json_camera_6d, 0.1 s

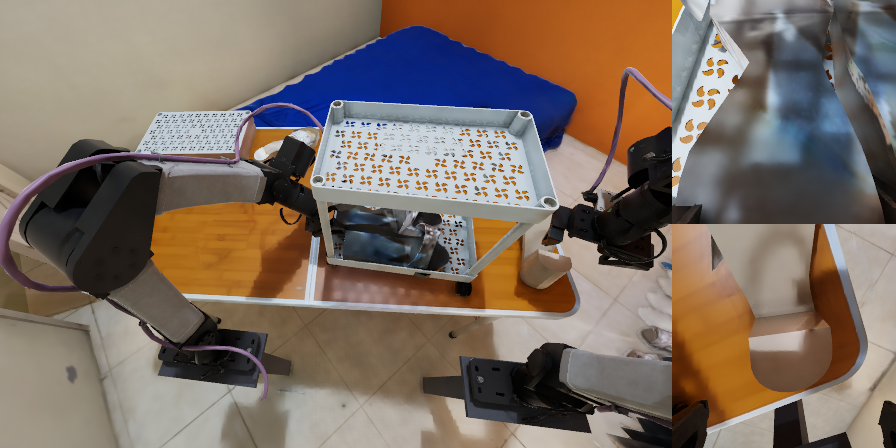R 453 48 506, 12 46 88, 88 36 -31, 89. L 22 -9 628, 77 35 53, -4 86 -51, 58. Camera 620, -5 -50 -86
{"right": {"position": [0.453, 0.048, 0.506], "rotation": [0.456, -0.812, 0.364, 0.882, 0.359, -0.305], "gripper": 0.089}, "left": {"position": [0.022, -0.009, 0.628], "rotation": [0.636, -0.378, -0.673, -0.036, 0.857, -0.514], "gripper": 0.058}}

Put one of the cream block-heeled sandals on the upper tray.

{"right": {"position": [0.453, 0.048, 0.506], "rotation": [0.456, -0.811, 0.366, 0.882, 0.358, -0.306], "gripper": 0.090}, "left": {"position": [-0.004, -0.015, 0.618], "rotation": [0.668, -0.340, -0.662, -0.039, 0.872, -0.487], "gripper": 0.059}}
